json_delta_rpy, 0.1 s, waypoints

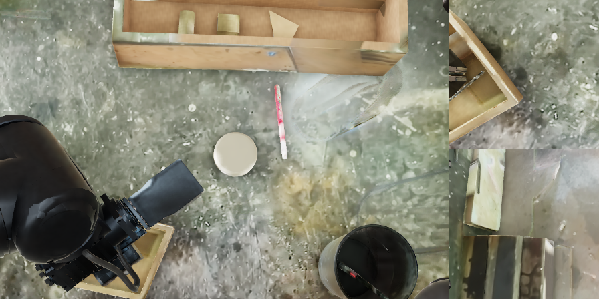R 565 -226 113, 95 16 -28, 16 -99 -2, 107. L 186 280 33, 2 -1 -100, -81 -59 -1, 5. Camera 154 192 842, 20 -7 -98, -1 -100 7

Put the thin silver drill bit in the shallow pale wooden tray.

{"left": {"position": {"x": -3.3, "y": 0.6, "z": -3.8}, "rotation": {"roll": 0.1, "pitch": 0.7, "yaw": 0.1}, "grip": 0.14}}
